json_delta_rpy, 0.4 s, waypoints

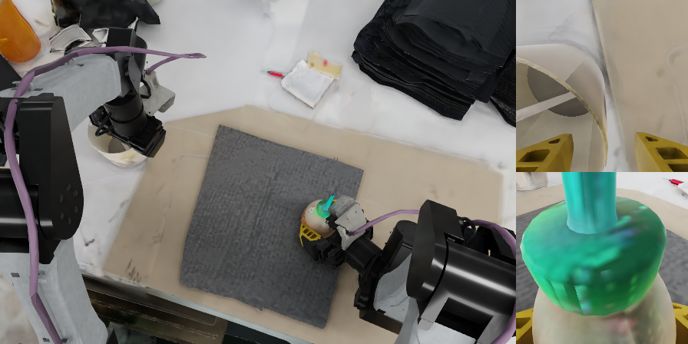R 351 -72 34, 52 79 -33, 83 -55 -1, 63. L 382 296 85, 2 12 -99, -19 -97 -12, 41. Camera 101 -26 777, 38 11 -92, 28 -96 0

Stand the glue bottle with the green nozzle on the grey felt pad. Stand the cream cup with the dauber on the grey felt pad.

{"right": {"rotation": {"roll": 0.0, "pitch": 0.0, "yaw": -0.1}, "grip": 0.62}, "left": {"position": {"x": 0.4, "y": 1.9, "z": -17.0}, "rotation": {"roll": 0.2, "pitch": 0.3, "yaw": -0.2}, "grip": 0.25}}
